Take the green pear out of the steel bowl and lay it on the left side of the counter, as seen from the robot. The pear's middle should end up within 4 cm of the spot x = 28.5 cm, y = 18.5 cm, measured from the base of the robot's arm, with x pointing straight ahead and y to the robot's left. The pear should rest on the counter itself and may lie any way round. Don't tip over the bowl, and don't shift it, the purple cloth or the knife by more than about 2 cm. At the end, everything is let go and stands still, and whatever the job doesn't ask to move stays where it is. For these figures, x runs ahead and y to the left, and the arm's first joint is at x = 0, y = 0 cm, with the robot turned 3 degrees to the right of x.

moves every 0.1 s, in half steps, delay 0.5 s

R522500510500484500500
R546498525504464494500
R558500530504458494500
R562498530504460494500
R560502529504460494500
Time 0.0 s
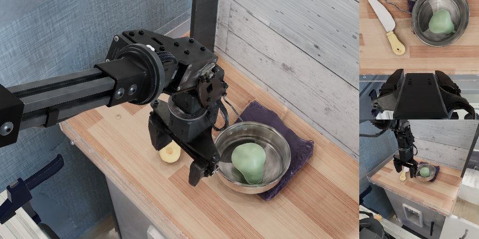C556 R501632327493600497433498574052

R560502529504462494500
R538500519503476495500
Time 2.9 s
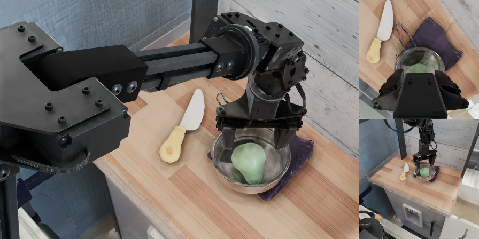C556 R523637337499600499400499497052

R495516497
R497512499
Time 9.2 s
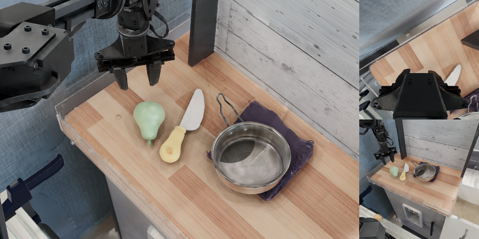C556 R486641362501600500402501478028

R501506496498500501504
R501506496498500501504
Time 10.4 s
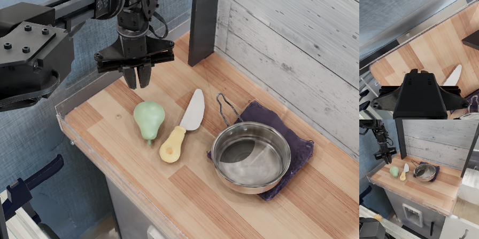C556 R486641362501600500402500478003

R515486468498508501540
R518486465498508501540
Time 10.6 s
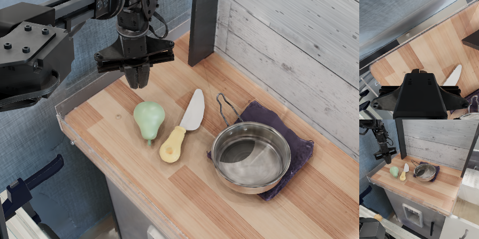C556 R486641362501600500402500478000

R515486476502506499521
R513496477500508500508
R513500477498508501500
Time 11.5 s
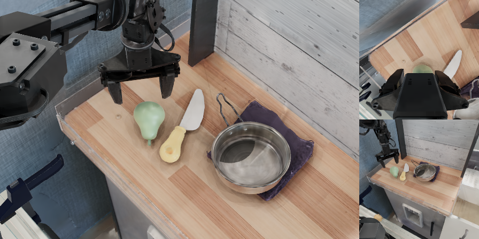C556 R488639356500600498401500483051

R501508496
R501506496
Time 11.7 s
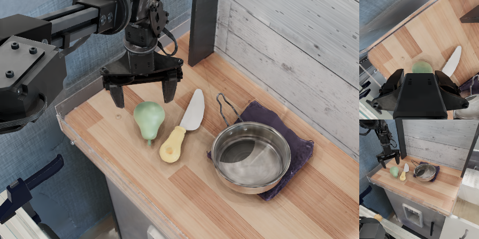C556 R489639354500600497401499485051

R503506497
R501506497
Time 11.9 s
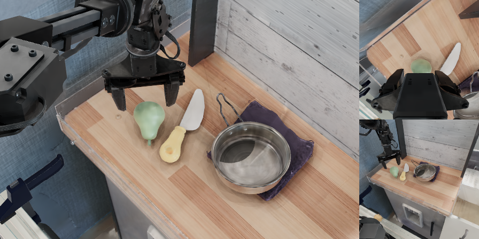C556 R490639353500600497401499487051

R501506497
R501504497
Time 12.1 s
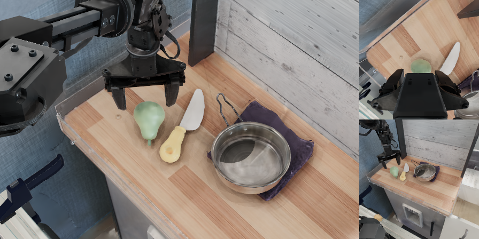C556 R490639353500600497401499489051

hold
hold
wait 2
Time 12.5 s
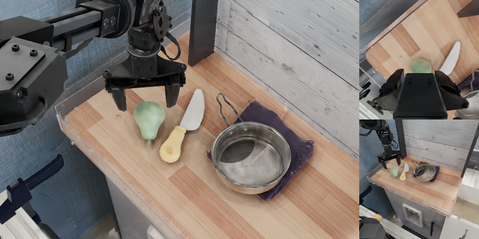C556 R490640353500600497401499489051

R500512506
R499524509
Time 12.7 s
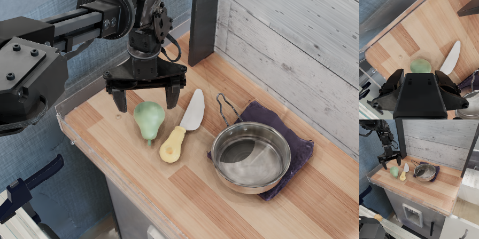C556 R490640353499600497401499490051

R497520505
R494520502
R493518504
R494522502
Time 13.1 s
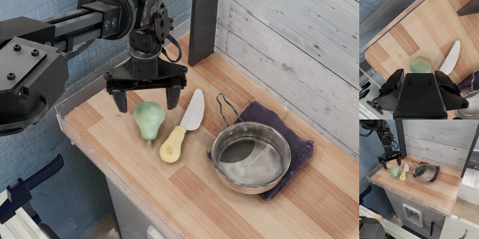C556 R490640353500600497401499490051

R496514501
R494510502
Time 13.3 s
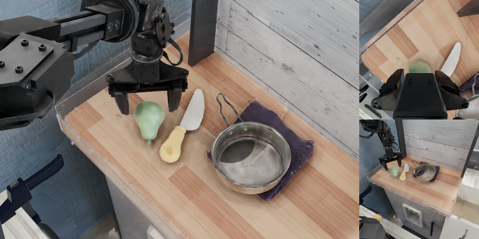C556 R490643353500600497400499490051

R496512501
R496516501
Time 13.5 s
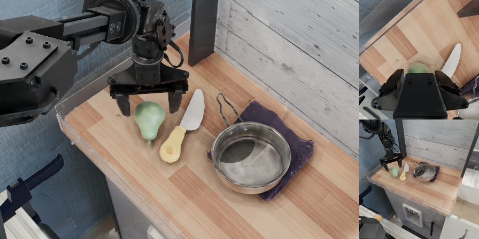C556 R491644354500600497400500491051

R496516499
R494512500
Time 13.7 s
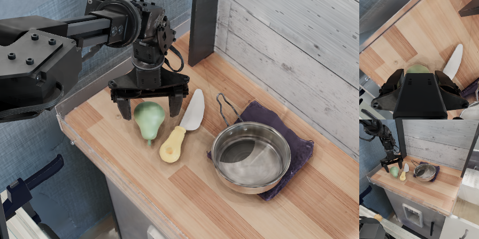C556 R491646354500600497400500491051

R494506500
R494500502
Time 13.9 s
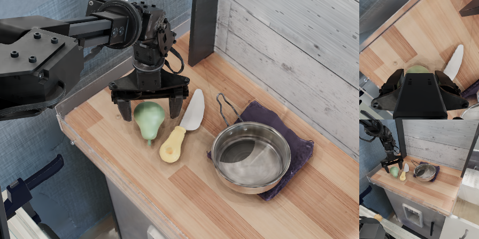C556 R491647354500600497400500491051

R496500501
R496500501
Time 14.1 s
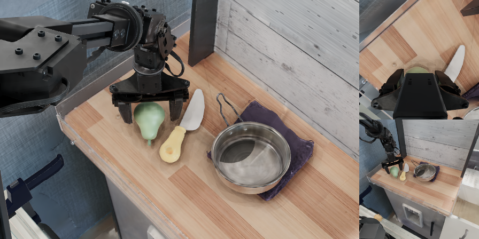C556 R491649354500600497400500491051

hold
hold
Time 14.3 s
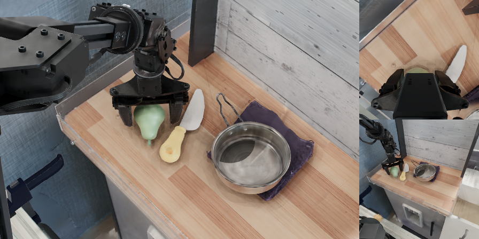C556 R491650354500600497400500491051

hold
R500500500500500500494
R498500501500500500494
R500500500500500500488
R500500500500500500488
R500500500500500500488
R500500500500500500488
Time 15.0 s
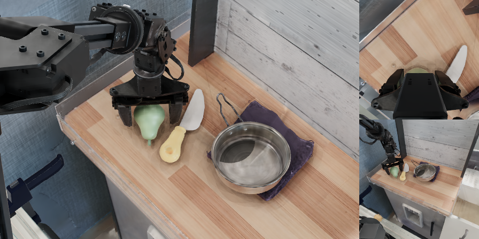C556 R491650354499600497400499492050

R500500500500500500488
R500500500500500500494
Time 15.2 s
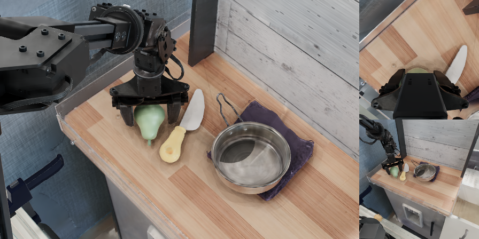C556 R491650354499600497400499492045

R500500500500500500494
R497484503500500500494
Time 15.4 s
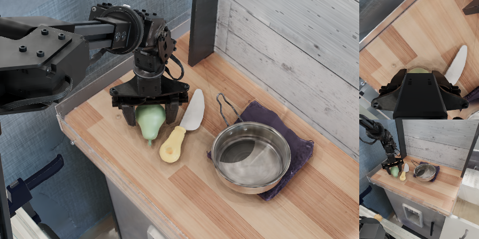C556 R491650354499600497400499492041

R494468508500500500504
R487466525
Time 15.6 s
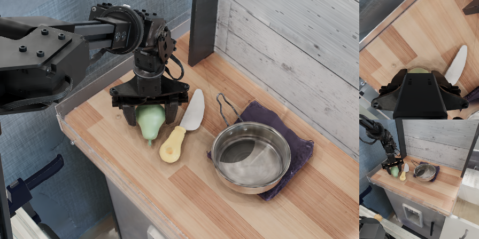C556 R491650354499600497400499492039

R481468538
R483478533
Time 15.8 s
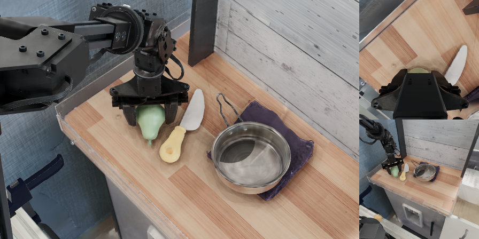C556 R491650354499600497400499492039

R485496526
R489504525
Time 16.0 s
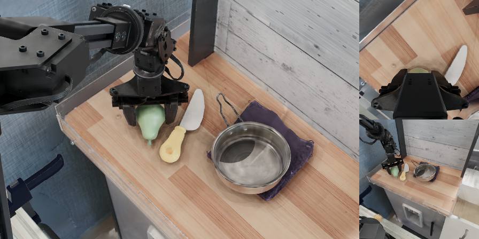C556 R490650353499600496400499492039

R487508525
R488508521
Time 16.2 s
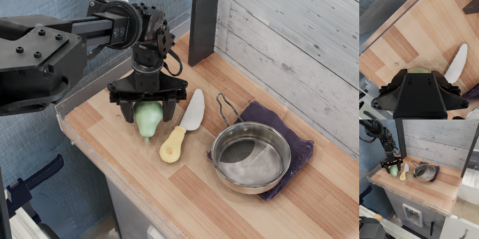C556 R490647355498600495400498494039

R494508514
R497510509
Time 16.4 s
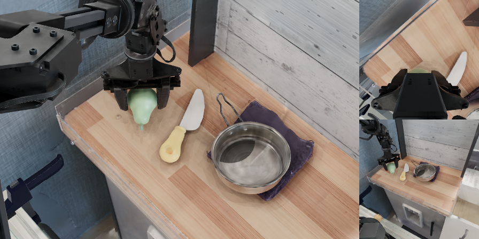C556 R488646358499600497400499493039

R497512509
R497512509
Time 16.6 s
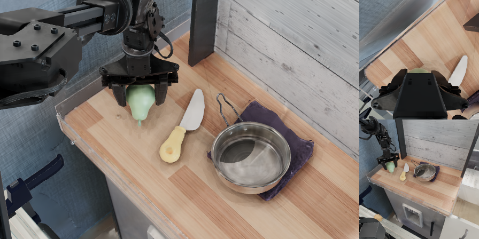C556 R487646359499600497400499493039

R497510509
R499504509
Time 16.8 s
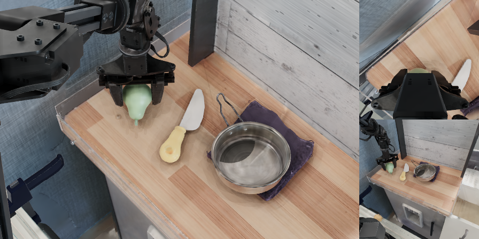C556 R486648360499600496400498493039

R498502507
R498502507
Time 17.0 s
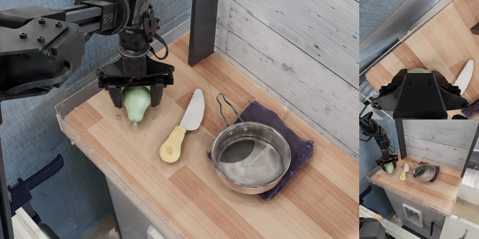C556 R486649360499600495400498492039

R498502507
R500502506
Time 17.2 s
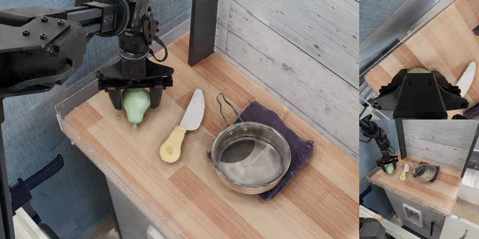C556 R485650360499600495400498492039

R498502507
R499502504
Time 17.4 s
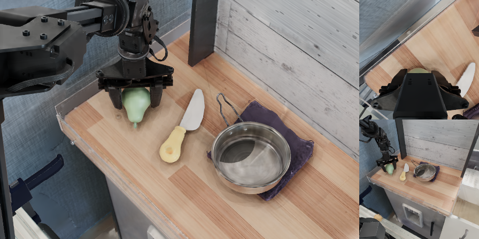C556 R486650361499600496400498492039

hold
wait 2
R500502500499500498514
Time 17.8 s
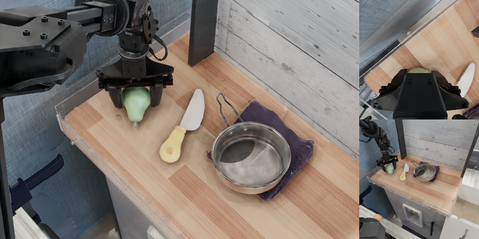C556 R486650361499600496400499492039

R499502498500500500514
R497500499500500500509
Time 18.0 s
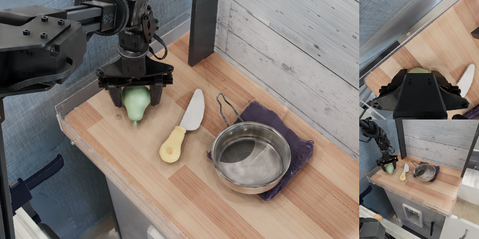C556 R485650361499600496400499492039

R503492501
R503494501
hold
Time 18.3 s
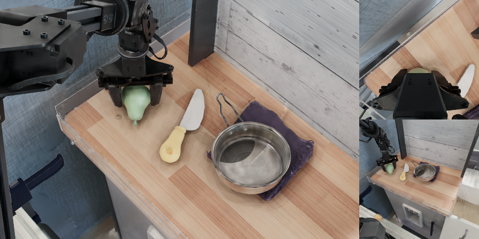C556 R485650362499600496400499493041

hold
R501464504
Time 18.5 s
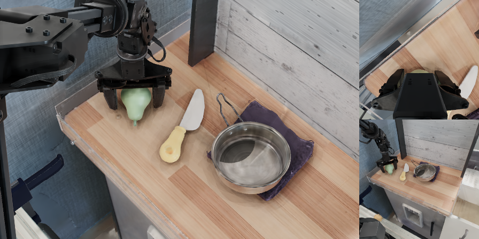C556 R485651361499600496400499493051

R500428506
R506404500
R511400490
R511440490
R510474499
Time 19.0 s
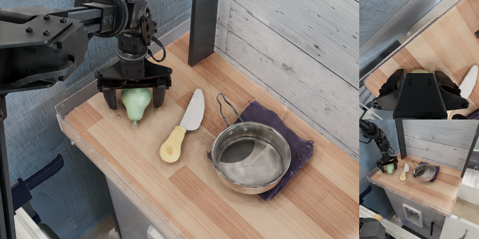C556 R485651361499600495400498493051

R506492500
R508498498
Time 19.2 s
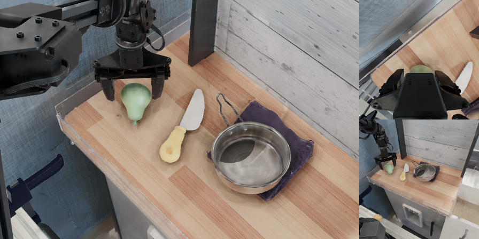C556 R485644362498600495400498492051

R508498499
R508498498
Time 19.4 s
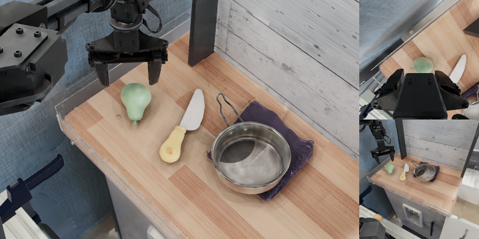C556 R484636361498600496400498492051

R506498498
hold
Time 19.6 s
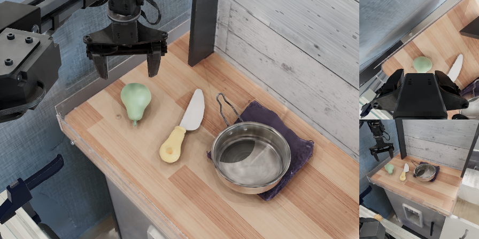C556 R484634361499600498400498492051

hold
hold
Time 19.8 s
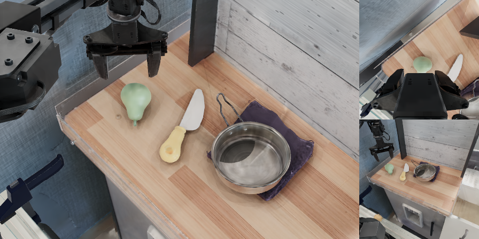C556 R484634361499600498400499492051

hold
hold
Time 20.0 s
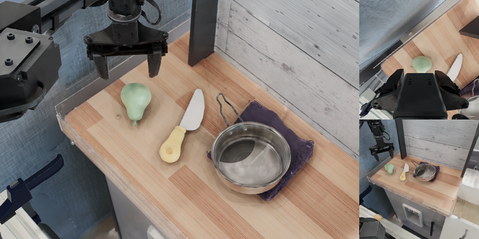C556 R484634361499600497400499492051

hold
hold
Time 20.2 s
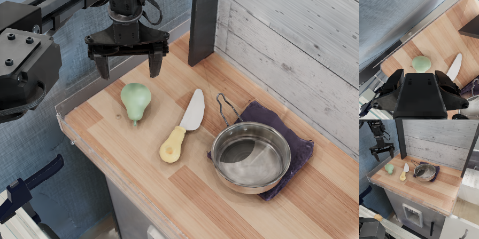C556 R484634361499600497400499492051

hold
hold
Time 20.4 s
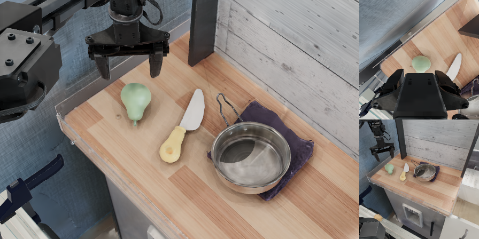C556 R485634361499600497400499492051

hold
hold
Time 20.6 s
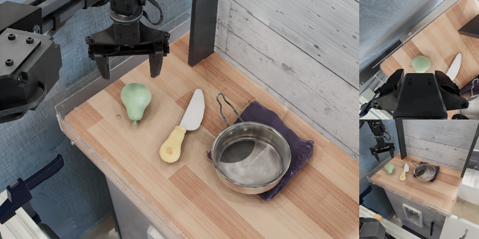C556 R485634361499600497400499492051

hold
hold
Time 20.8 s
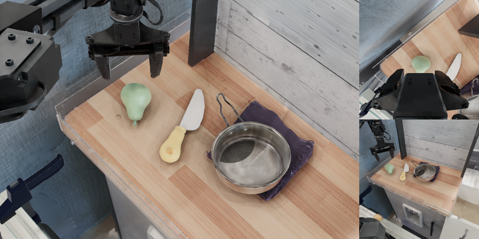C556 R485634361499600497400499492051

hold
hold
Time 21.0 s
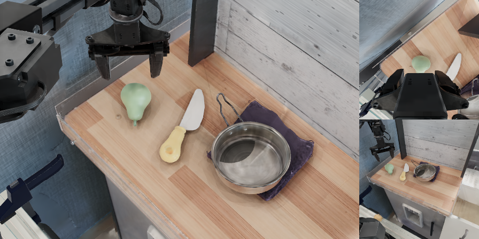C556 R485634361499600497400499492051

done
